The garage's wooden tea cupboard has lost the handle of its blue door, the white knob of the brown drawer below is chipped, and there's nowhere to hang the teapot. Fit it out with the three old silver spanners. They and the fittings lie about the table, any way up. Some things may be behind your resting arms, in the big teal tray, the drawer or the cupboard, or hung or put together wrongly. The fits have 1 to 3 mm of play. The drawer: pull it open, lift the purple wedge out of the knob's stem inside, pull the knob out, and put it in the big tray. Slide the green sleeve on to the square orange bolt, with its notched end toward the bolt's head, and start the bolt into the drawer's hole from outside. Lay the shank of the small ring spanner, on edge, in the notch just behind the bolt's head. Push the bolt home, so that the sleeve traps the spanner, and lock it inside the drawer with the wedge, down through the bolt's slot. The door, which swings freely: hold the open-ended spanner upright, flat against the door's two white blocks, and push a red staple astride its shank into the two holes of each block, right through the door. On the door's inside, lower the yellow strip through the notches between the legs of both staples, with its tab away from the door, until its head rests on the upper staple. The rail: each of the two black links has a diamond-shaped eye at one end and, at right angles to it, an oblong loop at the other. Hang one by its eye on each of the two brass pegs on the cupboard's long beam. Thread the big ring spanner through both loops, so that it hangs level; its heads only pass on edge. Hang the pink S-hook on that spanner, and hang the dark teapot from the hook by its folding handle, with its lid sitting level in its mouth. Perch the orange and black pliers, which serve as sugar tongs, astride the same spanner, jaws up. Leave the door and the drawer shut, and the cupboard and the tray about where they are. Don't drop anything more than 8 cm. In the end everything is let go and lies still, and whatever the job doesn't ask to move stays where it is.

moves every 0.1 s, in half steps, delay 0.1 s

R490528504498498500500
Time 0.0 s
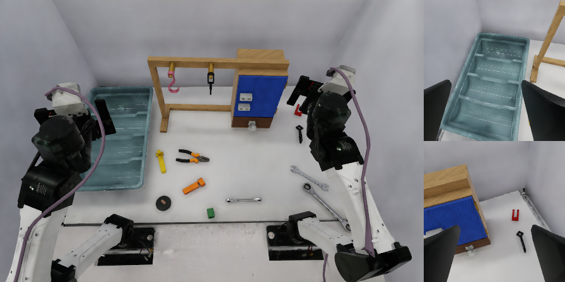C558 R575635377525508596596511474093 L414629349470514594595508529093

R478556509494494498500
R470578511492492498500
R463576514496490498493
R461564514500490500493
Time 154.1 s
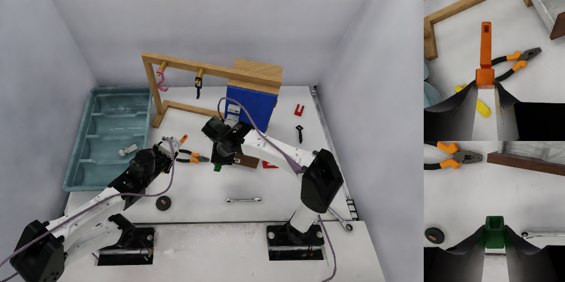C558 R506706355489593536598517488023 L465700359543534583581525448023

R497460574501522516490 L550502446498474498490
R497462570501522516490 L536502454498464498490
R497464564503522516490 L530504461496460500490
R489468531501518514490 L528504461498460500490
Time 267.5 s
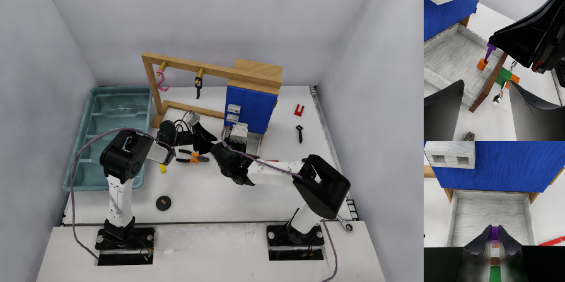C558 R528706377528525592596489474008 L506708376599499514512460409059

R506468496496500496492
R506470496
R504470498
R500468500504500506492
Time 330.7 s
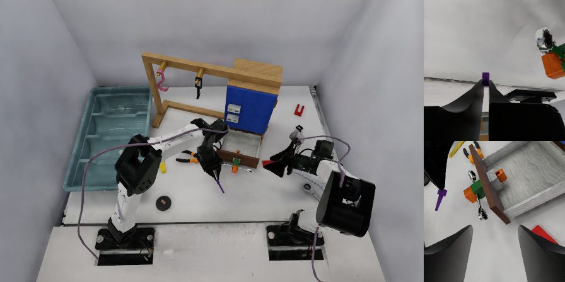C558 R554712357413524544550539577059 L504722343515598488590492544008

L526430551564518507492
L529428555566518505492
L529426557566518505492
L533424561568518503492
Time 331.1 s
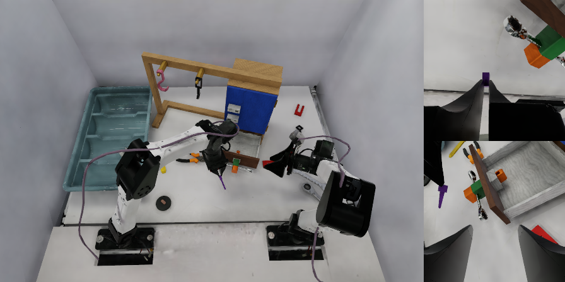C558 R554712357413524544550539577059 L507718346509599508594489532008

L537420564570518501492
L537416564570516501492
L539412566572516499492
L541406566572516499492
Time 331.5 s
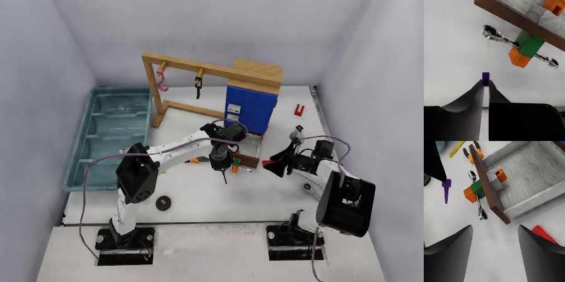C558 R554712357413524544550539577059 L510715350507595529597487519008

L541404566574516497492
L541400566574516497492
L541400566574516497492
L537402564574516499492
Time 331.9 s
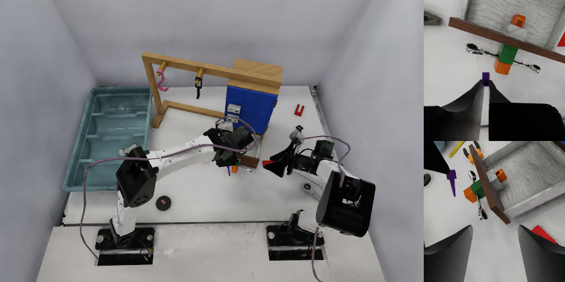C558 R554712357413524544550539577059 L515709356510586550599486504008

L533408561572514501492
L531408557572514501492
L535404556572514499492
L535396556572514497492
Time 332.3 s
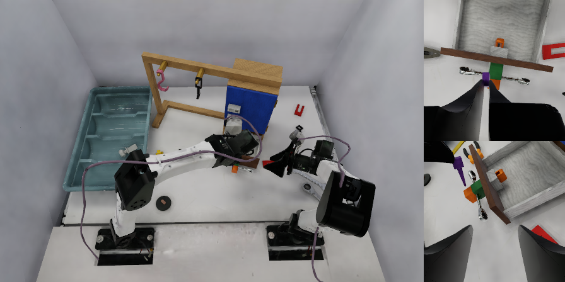C558 R554712357413524544550539577059 L519705361514572568599491490008

L537390556572512495492
L536392552570510493492
L534398548568510491492
L528420539555504487492
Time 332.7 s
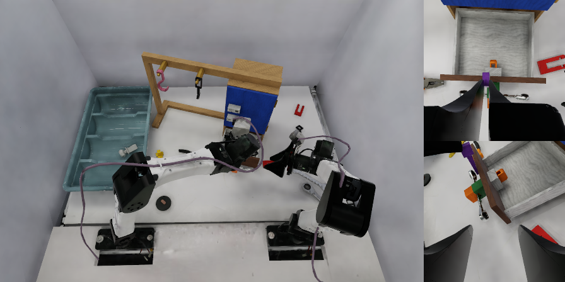C558 R554712357413524544550539577059 L523701366520555581597500476008

L524434533545500482492
L519438527535494478492
L515446521529492479492
L513450517523492479492
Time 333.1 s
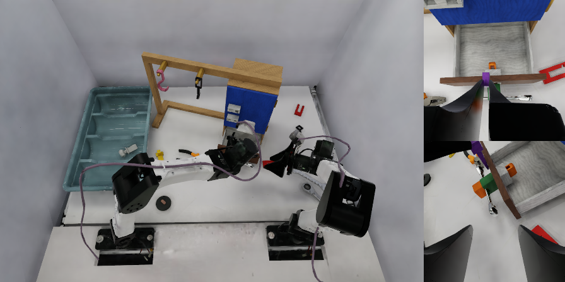C558 R554712357413524544550539577059 L525702369524545586596505471008

L513456513521492479492
L513462511517492481492
L511468512517490483492
L508472510515490483492
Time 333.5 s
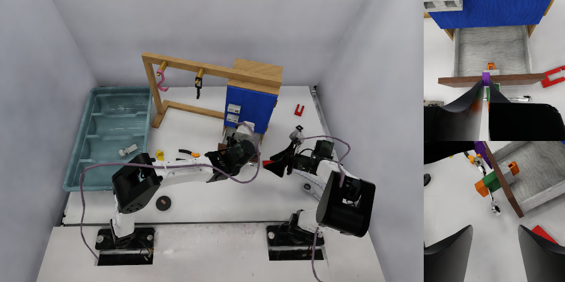C558 R554712357413524544550539577059 L525702370525542587596504471008

L508476510515490485492
L508474510513492485492
L508472510513492487492
L508472510513492487492
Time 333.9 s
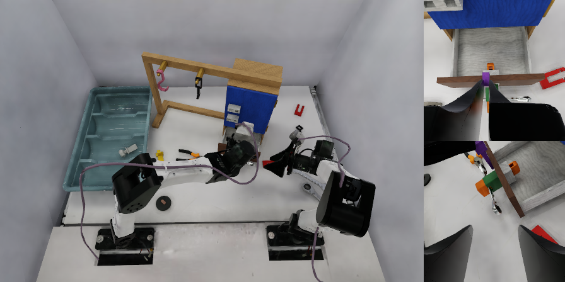C558 R554712357413524544550539577059 L526703370526540588596502471008

L508472510511492487492
L508472510511492487492
L508472508511492487492
L508472508511492487492
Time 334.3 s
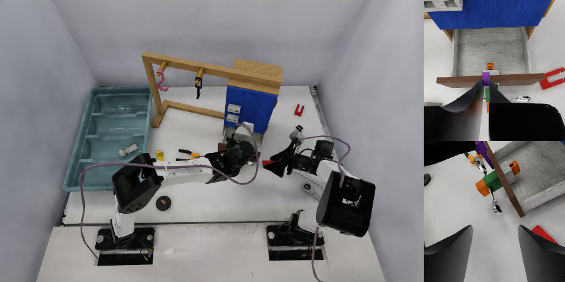C558 R554712357413524544550539577059 L526703370526540588596502471008

L508472508511492487492
L508472508511492487492
L508472508511492487492
L508472508512492489492
L506474508510492490492
L504480508508494492492
L502484508506496494492
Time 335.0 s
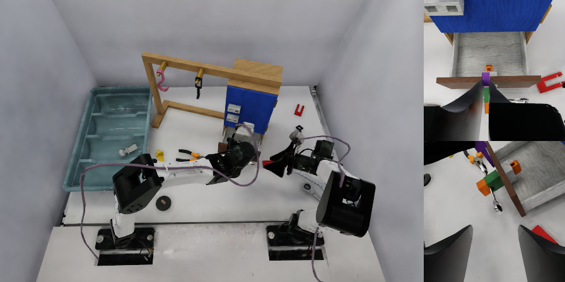C558 R554712357413524544550539577059 L526701370525537590596501473008

L502486508504496494492
L502486506504496494492
L502488506504498494492
L502488506504498494492
L502488506504496496492
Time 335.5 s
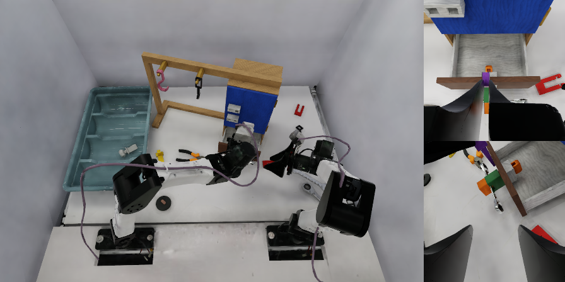C558 R554712357413524544550539577059 L526701370525536590596501473008

L502488504
L502488504
L502488506
L502488506
L502488506
L502488506
L500468504
L500446502
L505440512
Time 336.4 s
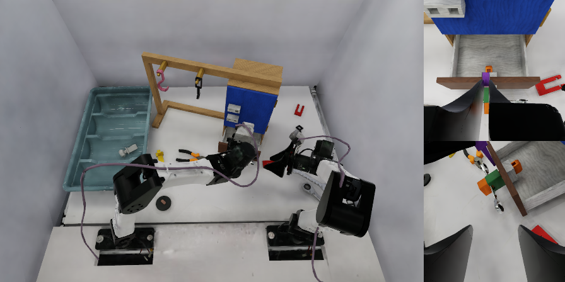C558 R554712357413524544550539577059 L526700370524535590597501474008

L507436522
L510448538504500494492
L510470544
L502494542
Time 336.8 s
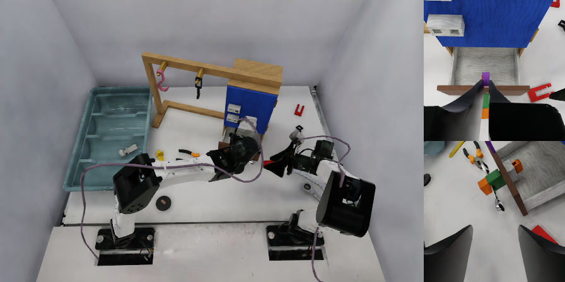C558 R554712357413524544550539577059 L529693373524532591597498475008

L505514532
L511518520498506502492
L517512511498508498492
L514510509500508498492
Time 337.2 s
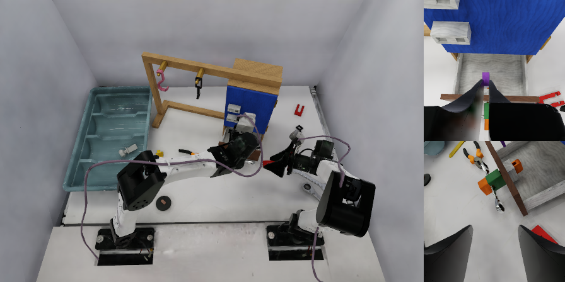C558 R554712357413524544550539577059 L528696377521533592597500477008

L512510507498508498492
L508512506498508498492
L506520504498506500492
L504522504496506500492
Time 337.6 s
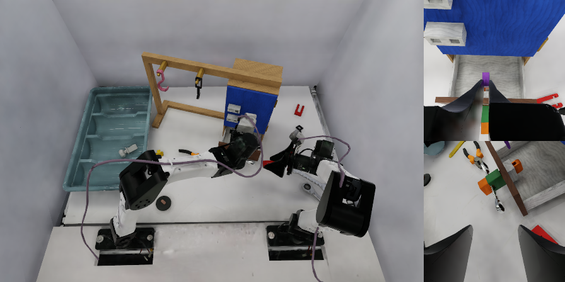C558 R554712357413524544550539577059 L529696378523531592597498477008

L500524502496506502492
L498522500496506504492
L498518500496506504492
L498514500496506504492
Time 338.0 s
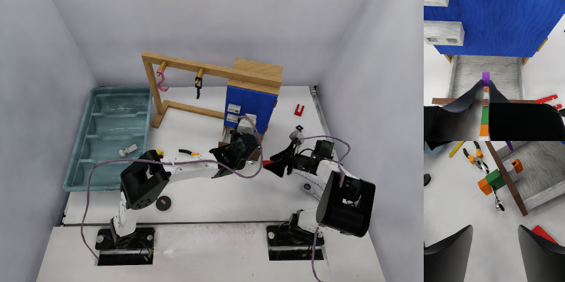C558 R554712357413524544550539577059 L530698378523531592597498477008

L498514500494506504492
L498516500494506504492
L498516500494506504492
L498516500494506504492
L498516500494506504492
L498516500494506504492
L498514500496506504492
